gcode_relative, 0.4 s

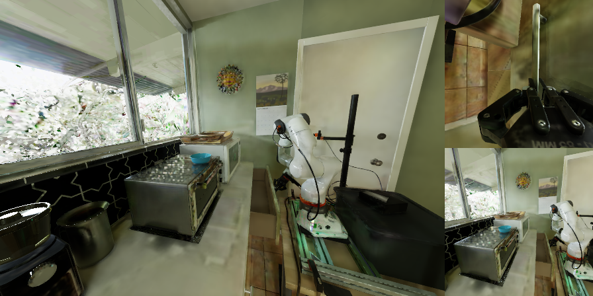R 172 -376 -139, 56 41 -72, 76 8 64, 13. Camera 209 772 480, 35 -91 -20, -93 -35 -4

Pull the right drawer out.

G91 G1 X4.5 Y1.1 Z0.2 A0.2 B0.2 C0.0 S29.9
